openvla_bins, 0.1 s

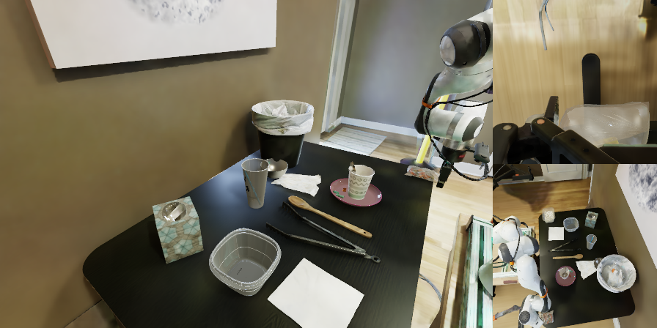R 821 80 1006, 3 88 47, -66 37 -65, 88. Camera 566, -3 -88 -47

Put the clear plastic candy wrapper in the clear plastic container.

128 128 128 128 128 128 244
